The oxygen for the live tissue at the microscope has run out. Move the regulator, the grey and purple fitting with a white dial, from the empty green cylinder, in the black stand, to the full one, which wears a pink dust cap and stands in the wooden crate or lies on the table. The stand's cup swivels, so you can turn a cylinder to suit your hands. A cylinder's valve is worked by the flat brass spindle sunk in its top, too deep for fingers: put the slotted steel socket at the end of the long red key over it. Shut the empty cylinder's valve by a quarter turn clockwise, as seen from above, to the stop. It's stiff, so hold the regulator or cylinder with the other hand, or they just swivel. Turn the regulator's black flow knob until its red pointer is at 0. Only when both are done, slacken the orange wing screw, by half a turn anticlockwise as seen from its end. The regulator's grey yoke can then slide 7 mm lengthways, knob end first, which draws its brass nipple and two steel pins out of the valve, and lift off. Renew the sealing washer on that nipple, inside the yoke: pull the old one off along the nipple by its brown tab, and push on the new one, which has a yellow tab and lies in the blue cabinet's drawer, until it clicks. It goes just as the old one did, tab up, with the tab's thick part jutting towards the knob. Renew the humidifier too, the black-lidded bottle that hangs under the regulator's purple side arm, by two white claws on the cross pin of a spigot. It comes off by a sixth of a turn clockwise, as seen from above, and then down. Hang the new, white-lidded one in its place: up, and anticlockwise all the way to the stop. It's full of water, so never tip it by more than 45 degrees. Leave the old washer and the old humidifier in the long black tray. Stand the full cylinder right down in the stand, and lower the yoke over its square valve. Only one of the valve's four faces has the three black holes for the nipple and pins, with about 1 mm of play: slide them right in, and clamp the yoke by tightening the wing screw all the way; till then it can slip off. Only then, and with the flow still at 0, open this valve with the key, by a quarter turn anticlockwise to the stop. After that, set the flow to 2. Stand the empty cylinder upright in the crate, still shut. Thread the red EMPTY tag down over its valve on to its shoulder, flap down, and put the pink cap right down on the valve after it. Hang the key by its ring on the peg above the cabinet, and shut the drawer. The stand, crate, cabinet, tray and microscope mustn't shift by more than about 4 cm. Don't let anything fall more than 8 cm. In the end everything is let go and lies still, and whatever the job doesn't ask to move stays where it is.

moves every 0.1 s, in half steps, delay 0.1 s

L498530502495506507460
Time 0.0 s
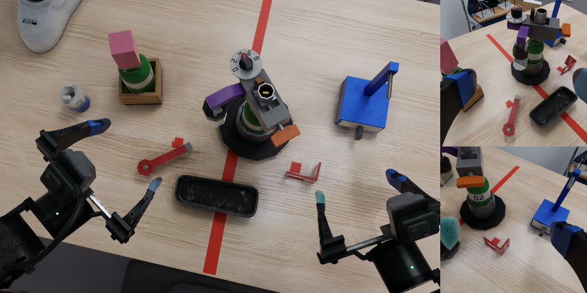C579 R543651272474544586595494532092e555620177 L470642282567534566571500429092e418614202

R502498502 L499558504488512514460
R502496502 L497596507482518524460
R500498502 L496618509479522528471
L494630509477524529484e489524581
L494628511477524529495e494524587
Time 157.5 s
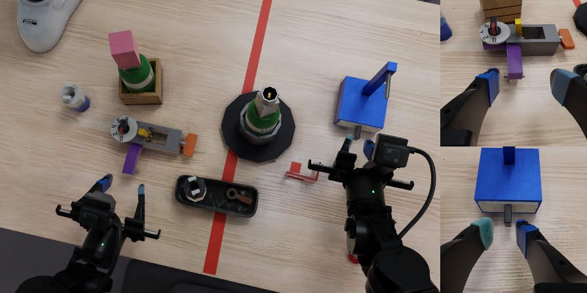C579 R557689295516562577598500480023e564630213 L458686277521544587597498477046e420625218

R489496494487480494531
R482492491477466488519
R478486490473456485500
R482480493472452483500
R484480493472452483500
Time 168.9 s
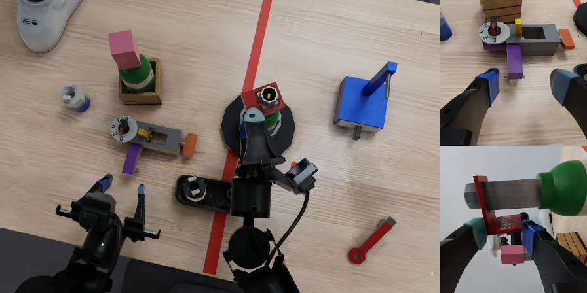C579 R508659298488500599493600499035e529640204 L458686277521544587597498477046e420625218

R502508502
R502504502
R504502501
R504502501
R505500503
R504502501
R504500501
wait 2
R500508502500500500490
R500516502
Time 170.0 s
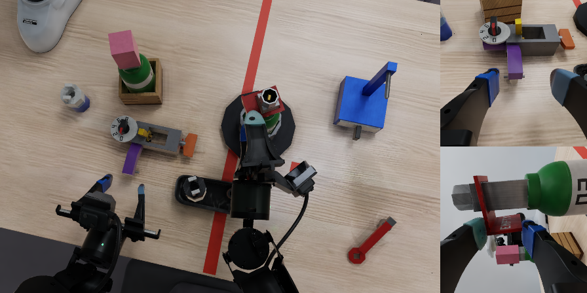C579 R509662297489502599493600497035e528640205 L458686277521544587597498477046e420625218

R500522500
R500522500
R500524500
R500524500
R500522500
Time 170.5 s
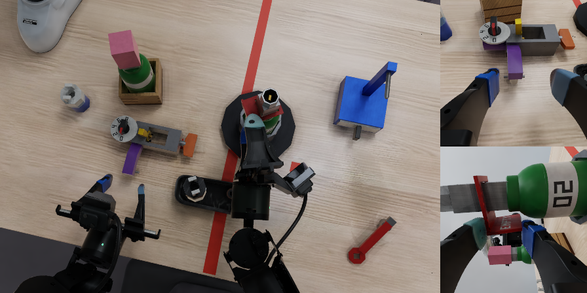C579 R509667297489502599493600497035e528641207 L458686277521544587597498477046e420625218

R500520500
R500512500500500500514
R500504500500500500513
R498500500500500500509
R496496501
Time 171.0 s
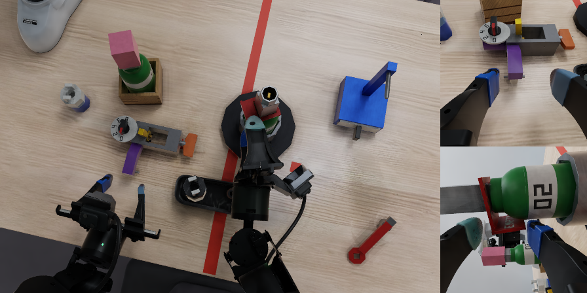C579 R509670297489503599493600497046e527641209 L458686277521544587597498477046e420625218

R496496501
R496496501
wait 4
R502500479 L502494524502492502527
R505498458 L504488546506486501527
R516498442497496486500 L513476581512478498514
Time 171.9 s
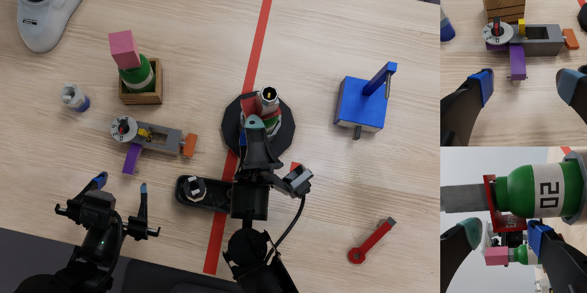C579 R509668297490501599492600498046e528640207 L457686279518544588598500480064e422626219

R528498434495492472500 L516472599512472498500
R544490449494488454500 L516468609514470499500
R554484462491484443500 L513470605512470500500e565540531
R560478473493482438500 L512474589510476500500e566534526
R560478475494482436500 L508480574508478499500
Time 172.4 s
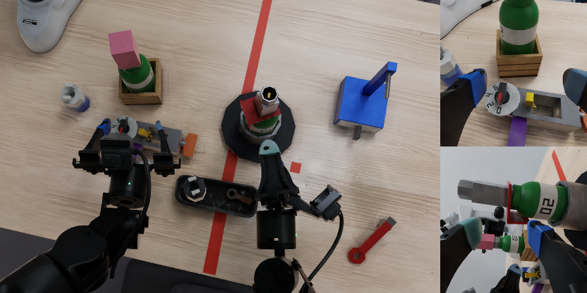C579 R517664286483509598525597495046e539637196 L461679303497534594600501502072e432633226

R558478475494482436500 L504488552506484499500
R558478475493482438500 L505490540504488499500
R558478475492480436500 L501496518502494500500
R558478475492480436500 L501498508e522506488
R558478475492480436500 Le523508482
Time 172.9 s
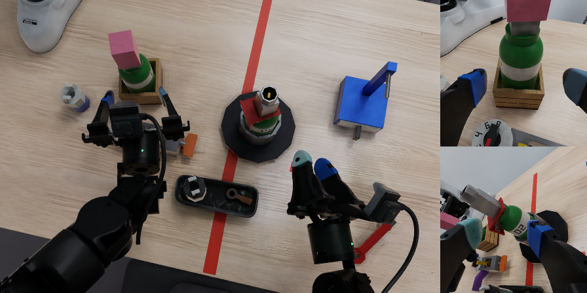C579 R530659282478523595568574498046e555629190 L461676313488530594599500513072e439637231

R556478475492480436500 L501508496
R556478475492480436500e562428493 L499506496
R556478475492480436500e558422497 L504502497
R551482476491484443500
R541486478493484448500 Le516504487
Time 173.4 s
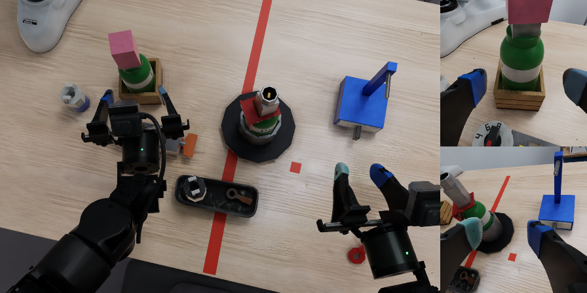C579 R546651277483540590597524508046e572613188 L461676314487530595599500513072e442638229

R527492483493486463500 Le518504487
R518496487493490475500 L498504498
R506500491495494487500
R501502494497496494500
R499504496
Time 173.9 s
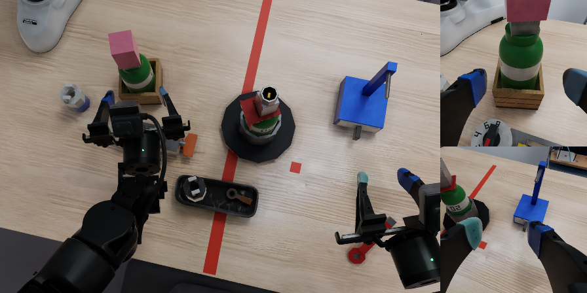C579 R552649275487546588599501514046e578601190 L461676313487530594599500514072e444638228

hold
hold
hold
hold
hold
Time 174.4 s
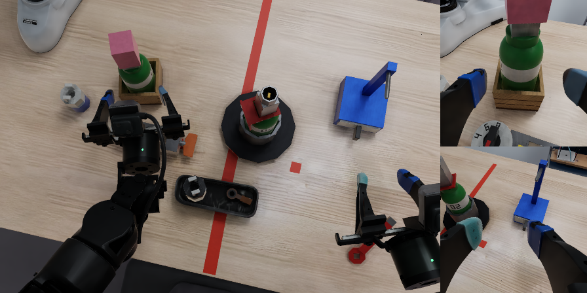C579 R552649275487547588599500515046e579601190 L461676314487530595599500513072e444638228

L501510516
L500518533
L497514547
L493514550500498502500
L493510542
L496506533
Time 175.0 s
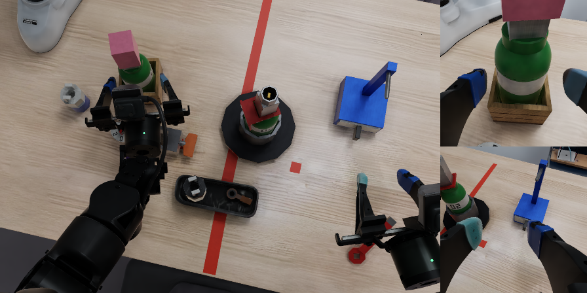C579 R551649275487547587599500515046e579601190 L461681322487531594599501513072e448638235

L497502519502500500460
L499498508502500500460
L498496502502498500460
L498496502502498500460
L500496502502500500460
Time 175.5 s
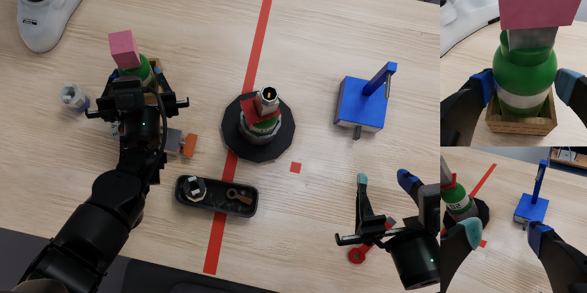C579 R551649275487547587599500515046e579601190 L460681325487531594599502513054e450638239

L500496502502500500460
L500496502
L500496502
L500496502
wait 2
L499490504
L499484506
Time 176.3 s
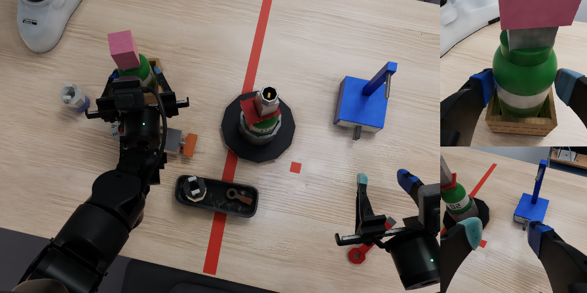C579 R551649275487547587599500515046e579601190 L460681325487532594599501514054e449638239

L501476506
L499468506
L499456508506502501490
L501452508507502503490
L501446508509502502490
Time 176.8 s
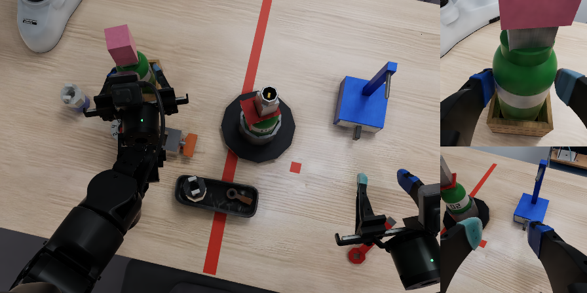C579 R551649275487547587599500515046e579601190 L460678324486535593599500515054e447638237

L501446508509502502490
L499444508507502503490
L501446508507502503490
L501450508509502502490e503502485
L501456506509502502490e509504484
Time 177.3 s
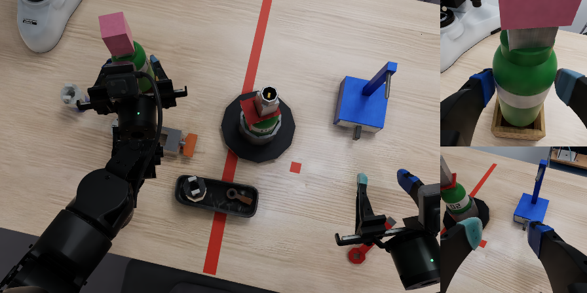C579 R551649275487547587599500515046e579601190 L460669325487535593599501514054e443637235

L499470504506498499490
L501478504506500499490
L503482506506500501490
L501482506506500501490
L501482506506502501490
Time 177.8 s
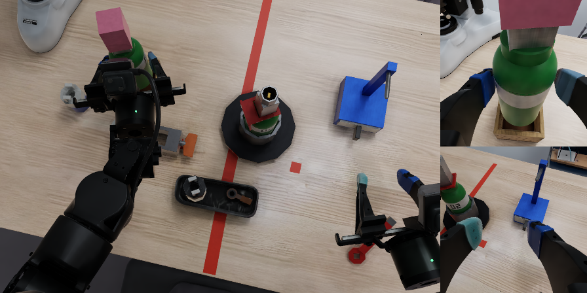C579 R551649275487547587599500515046e579601190 L460667325486535593599501514054e444638234

L501482506508502501490
L501486506506500501490
L501492504
L500496502
L500496502
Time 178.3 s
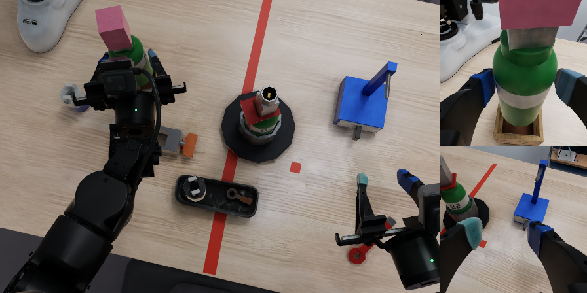C579 R551649275487547587599500515046e579601190 L460665325487532594599501514054e443637233

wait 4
L476490490
L454482480
L416478463
L398474454
L391468449e439468432
L391466451e445462433
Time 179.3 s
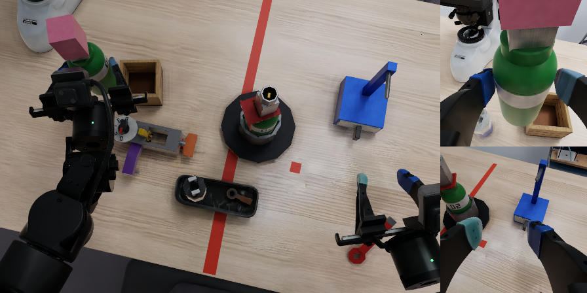C579 R551649275487547587599500515046e579601190 L444659318487531594599500514054e433634225

L390488453
L385506460497500505490
L398552478495500505490
L411588494494498503490
L434606504494498499490
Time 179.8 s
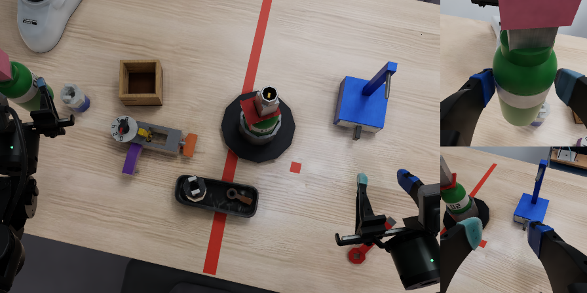C579 R551649275487547587599500515046e579601190 L420660311488530595599501512054e424627216

L445604508496496499490
L464588505496496499490
L475574498494496499490
L487552496
L489536496
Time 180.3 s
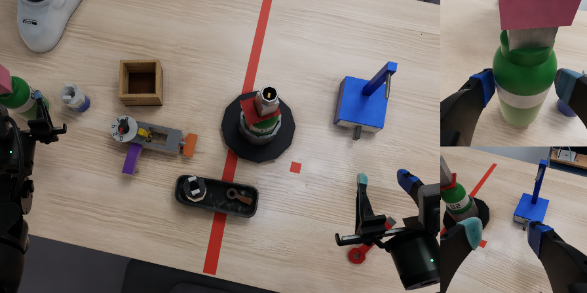C579 R551649275487547587599500515046e579601190 L412680313488532594599502512054e428632228

L491518496498496498519
L493510495498496498519
L493506495498498500516
L489518486492496499500
L489520486491496498500
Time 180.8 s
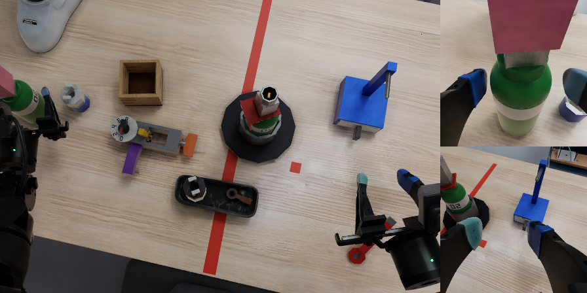C579 R551649275487547587599500515046e579601190 L412681315489528595599501512072e430632232

L491522483490496500500
L492516487492498499500
L497510492
L495504497
L500504498
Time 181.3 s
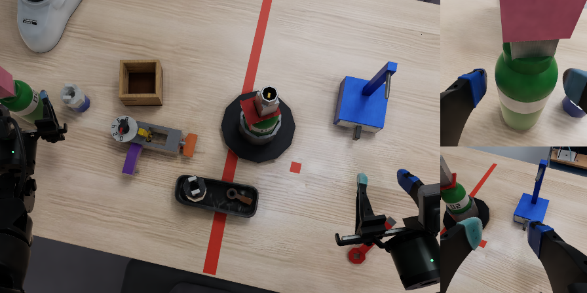C579 R551649275487547587599500515046e579601190 L411682313487531594599501513072e430632232

L500504498
hold
hold
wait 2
L503490473
L508482446
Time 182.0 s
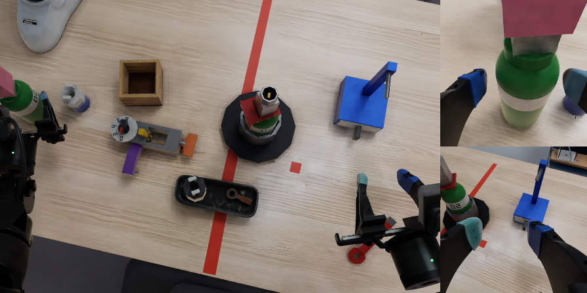C579 R551649275487547587599500515046e579601190 L411683312487532594599501513072e429632230

L542476439502514502500
L574470450502528502500
L609474474502544500500
L631480492502554500500
L643482502502558498500
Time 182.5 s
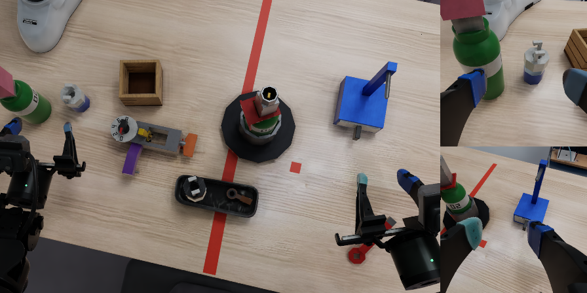C579 R551649275487547587599500515046e579601190 L427679301508533594600502491072e425628217

L640484501502558498500
L639482503504558497500
L639482503504556499500
L639482503502556500500
L639480503502558498500
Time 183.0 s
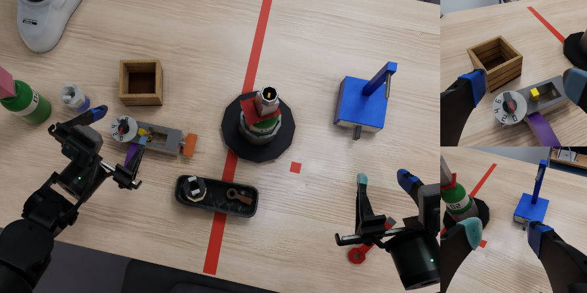C579 R551649275487547587599500515046e579601190 L463676300554533578582501443072e425629223

L639480503504556497500
L639482503504556497500
L626486499502550498500
L608486502502544498500
L580490502500532500500
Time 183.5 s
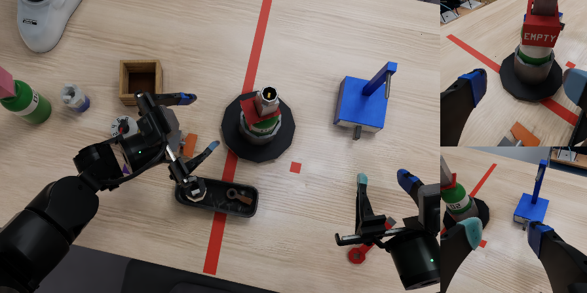C579 R551649275487547587599500515046e579601190 L495672300584532543546501411072e431633237

L556490504502520498500
L527496501502510500500
L512498500e503496514
L506498501
L503496504
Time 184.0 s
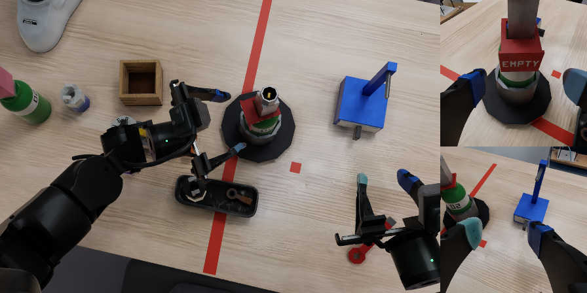C579 R551649275487547587599500515046e579601190 L505672299589532531533500406072e436633244

L499496504
L499496504
L498498502
L500496502
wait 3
L518510507
L535520512
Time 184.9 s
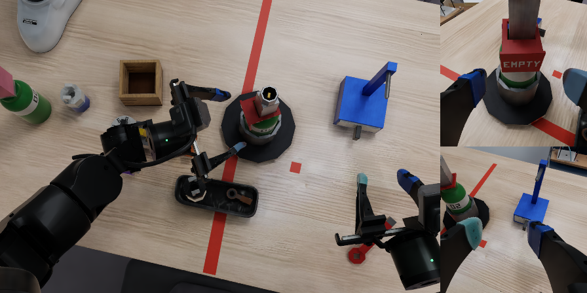C579 R551649275487547587599500515046e579601190 L505672300589532532533501406072e437633245

L551526513497500496500
L555528514
L545524512
L534516508
L517508503500500500460
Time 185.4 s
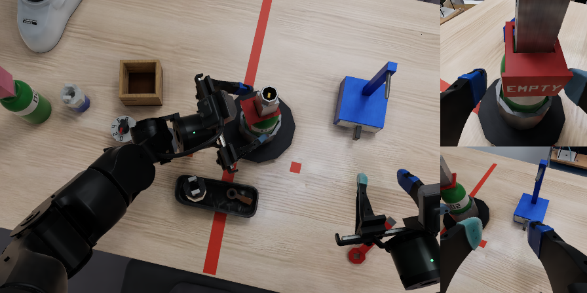C579 R551649275487547587599500515046e579601190 L515677304590531532534500406072e448634251

L508502499500502500460
L504502499500500500460
L502500502500498500460
L501500504500498500460
L501500504500498500460
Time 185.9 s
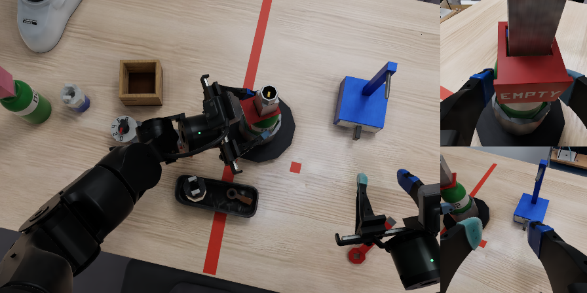C579 R551649275487547587599500515046e579601190 L517678304590530531532500405054e450634252

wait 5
L502492502
L502486502
L504478499
L506470499
L504458499501502494490
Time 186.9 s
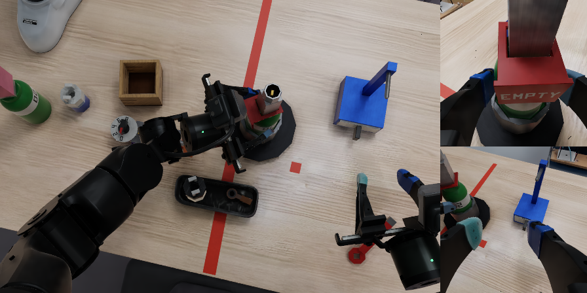C579 R551649275487547587599500515046e579601190 L517677304588534532534500406054e449634251

L504450501502502491490
L506444499504504491490e470492503
L506442499502504491490e469490506
L508440499505506493490
L508442499504504491490
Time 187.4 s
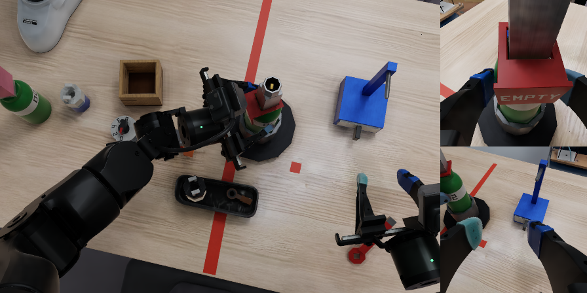C579 R551649275487547587599500515046e579601190 L517670304588536532535500406054e444633250

L508446499504502491490
L508450499504502491490
L508460499504504489490
L508472497504504489490e489492508
L507478495502504491490e491494508
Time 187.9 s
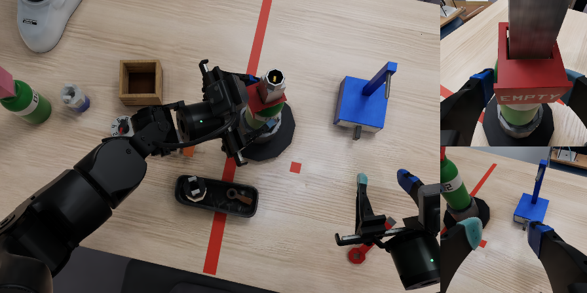C579 R551649275487547587599500515046e579601190 L517664305588535533535500406054e441633249

L508476497502504491490
L509474496504504491490
L509476496504504491490
L508482497502504491490
L504492499
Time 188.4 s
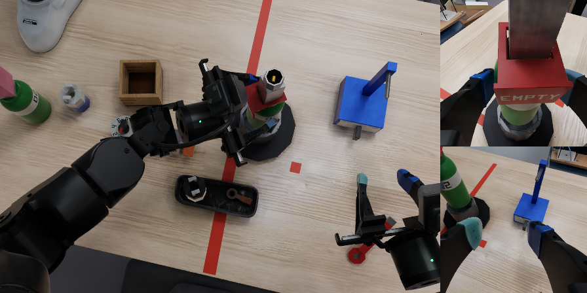C579 R551649275487547587599500515046e579601190 L517662305589533533534501406054e440632250

L502494500
hold
hold
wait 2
L471490509498486500490
L441478521498470500490
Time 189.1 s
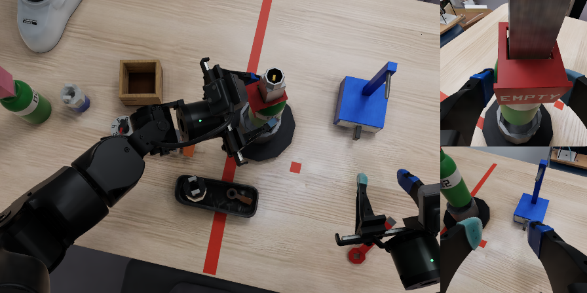C579 R551649275487547587599500515046e579601190 L517661304589531533535500406054e439632249

L403468538499452504490
L384460544499444504490
L376468543500440502490
L372482544500438502490
L371512542497440505490
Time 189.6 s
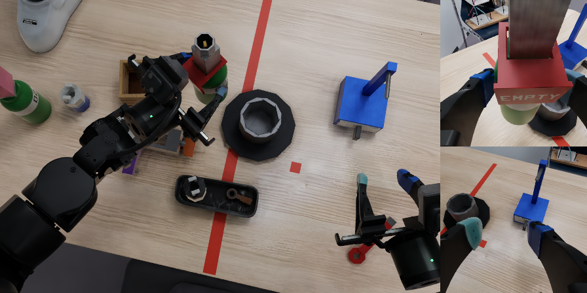C579 R551649275487547587599500515046e579601190 L492654314566533568572498431054e428630239

L370530542497440505490
L383538538497446505490
L392540534497450507490
L439536519498472502490
L469536510500486502490
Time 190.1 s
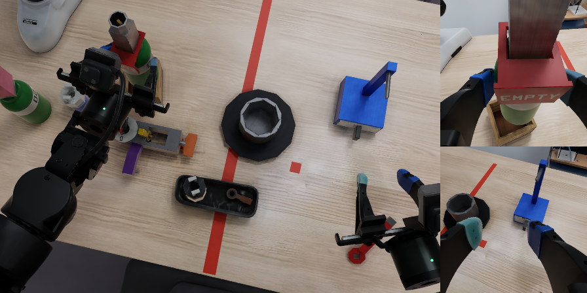C579 R551649275487547587599500515046e579601190 L463660324528536589596499471054e427631234

L491522504
L498506502
L501496504
L501498504
hold
hold
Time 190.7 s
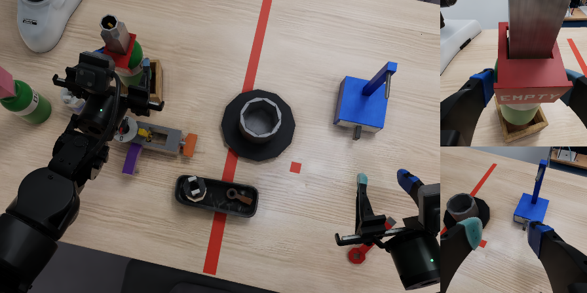C579 R551649275487547587599500515046e579601190 L461664324524536590597499475054e429632234

hold
hold
hold
L503506495
L507510493502500498490
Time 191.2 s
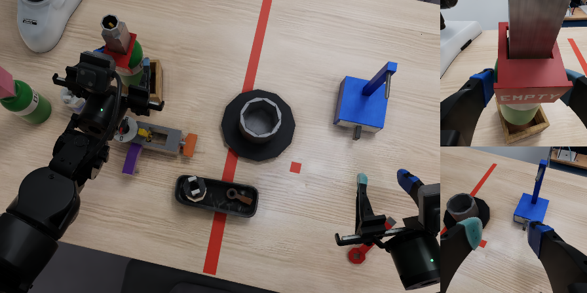C579 R551649275487547587599500515046e579601190 L461664324524536590597500475054e429632234

L507516493
L501518494
L499512496
L500504498
hold
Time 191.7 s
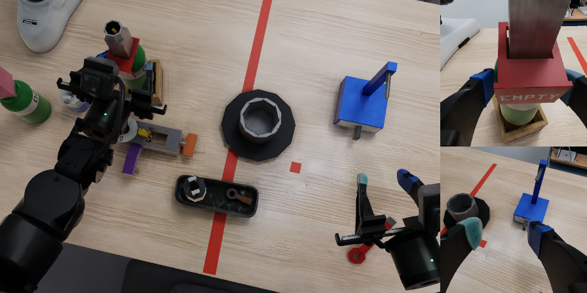C579 R551649275487547587599500515046e579601190 L462666324524535591597499475054e430632234

hold
L500506500500500502490
L498510500502502502490
L500512502
L500512502
L500510502
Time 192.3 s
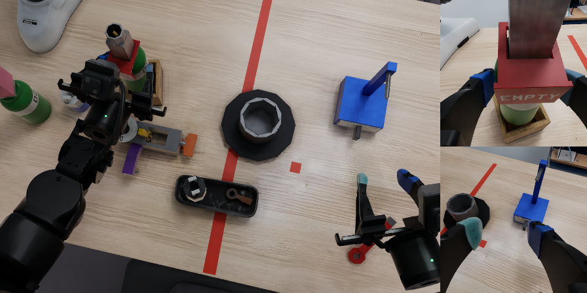C579 R551649275487547587599500515046e579601190 L461668324524534591597500474054e431633234

L500512500
L500512498
L499510496
L500506498
hold
